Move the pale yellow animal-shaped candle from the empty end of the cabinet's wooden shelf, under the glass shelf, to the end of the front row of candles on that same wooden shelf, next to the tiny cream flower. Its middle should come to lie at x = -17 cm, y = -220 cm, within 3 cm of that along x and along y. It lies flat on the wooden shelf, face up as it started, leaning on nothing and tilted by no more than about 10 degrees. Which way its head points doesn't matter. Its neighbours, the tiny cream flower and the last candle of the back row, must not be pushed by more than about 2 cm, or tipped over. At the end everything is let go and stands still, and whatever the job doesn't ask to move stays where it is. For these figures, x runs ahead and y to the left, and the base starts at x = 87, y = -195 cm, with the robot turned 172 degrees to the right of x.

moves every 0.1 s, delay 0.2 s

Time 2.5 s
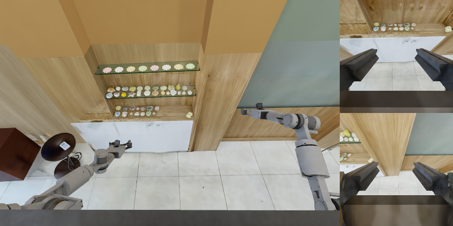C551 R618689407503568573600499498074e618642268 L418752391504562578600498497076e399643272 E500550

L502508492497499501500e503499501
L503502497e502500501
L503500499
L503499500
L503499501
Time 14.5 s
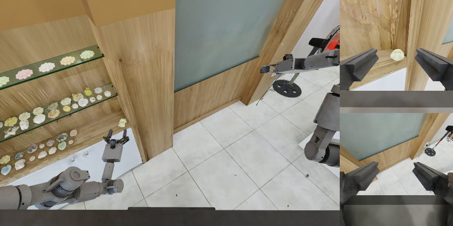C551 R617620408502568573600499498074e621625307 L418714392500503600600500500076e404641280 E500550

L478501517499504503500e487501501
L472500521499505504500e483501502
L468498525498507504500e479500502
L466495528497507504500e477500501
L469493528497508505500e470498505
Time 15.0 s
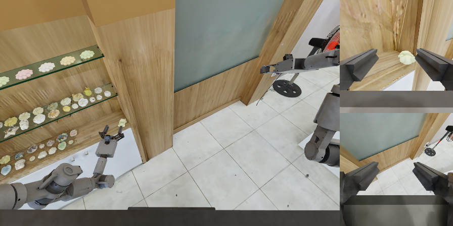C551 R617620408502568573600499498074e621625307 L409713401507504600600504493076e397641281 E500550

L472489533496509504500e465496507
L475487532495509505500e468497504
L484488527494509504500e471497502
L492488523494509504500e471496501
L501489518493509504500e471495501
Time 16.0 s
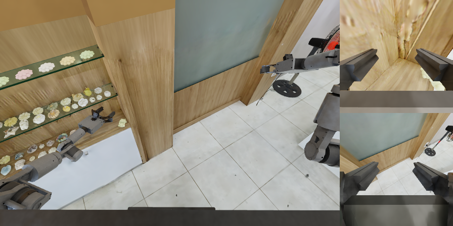C551 R617620408502568573600499498074e621625307 L401704423536528589591508460076e369637281 E500550

L525518478489505502500e482494498
L521520475489505502500e484495498
L518520475490504502500e487495498
L513517478493503504500e489496498
L509513483495502502500e492497499
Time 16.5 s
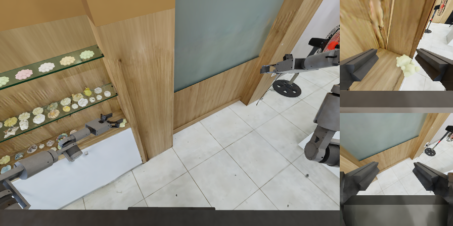C551 R617620408502568573600499498074e621625307 L415712413544547577586501450076e360634281 E500550

L504508490497501500500e495499499
L500502497e498500499
hold
L498500501
L498500501
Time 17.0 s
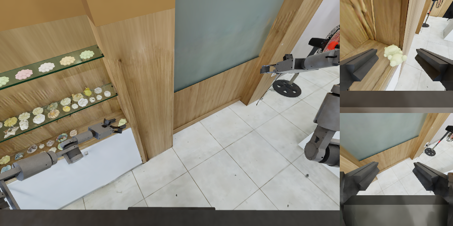C551 R617620408502568573600499498074e621625307 L419717406545553572585499447076e357633281 E500550

L498500501
L498500501
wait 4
L501503503
L503506505500501501500
L503506505
L504504505500502500500
L503504504
L502503505
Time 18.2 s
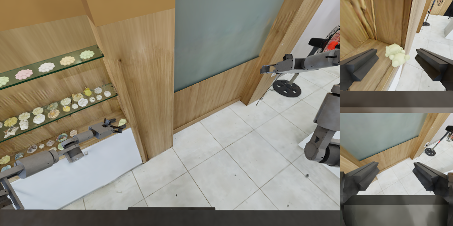C551 R617620408502568573600499498074e621625307 L419719408545553571584500446076e359632283 E500550

L502504504500501500500
L503503503
L502503503
L501503503
L502502503500501500500
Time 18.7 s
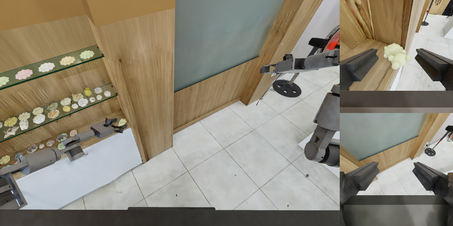C551 R617620408502568573600499498074e621625307 L420721409546553571583500445076e360632287 E500550

L502502503
L501502503
L501503502
L502502502500501500500
L502502502
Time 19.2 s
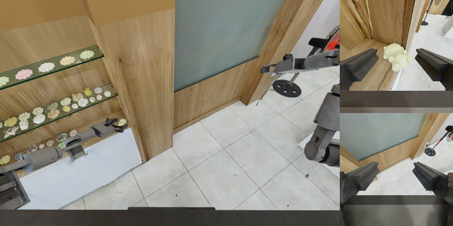C551 R617620408502568573600499498074e621625307 L420722411547554570583500444076e362631289 E500550

L502502503
L502503503500501500500
L502502502
L501502502
hold
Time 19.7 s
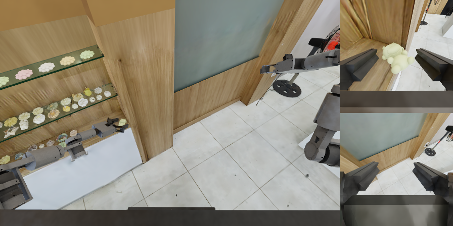C551 R617620408502568573600499498074e621625307 L421723412548554569582500443076e364631291 E500550

hold
hold
hold
L500500500500501500495
L500500500500500500495
L500500500500500500495
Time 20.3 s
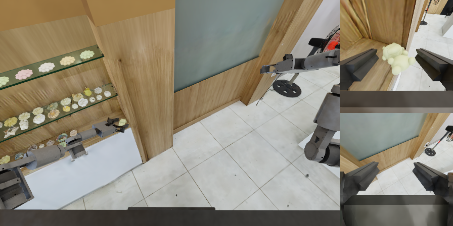C551 R617620408502568573600499498074e621625307 L422724412549554569582500442075e364631292 E500550

L500501500500500500492
L500501500500500500492
L500500500500500500492
L500500500500500500492
L500501500500500500492
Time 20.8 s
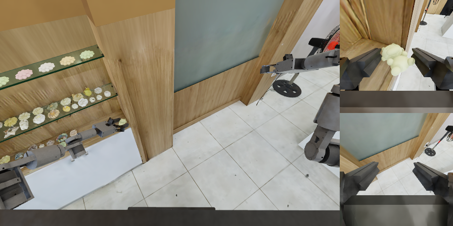C551 R617620408502568573600499498074e621625307 L422723412549553569582500442062e365631292 E500550

L500501500500500500492
L500500501500500500492
L500500500500500500495
L500501500500500500495
L497484499500500500506
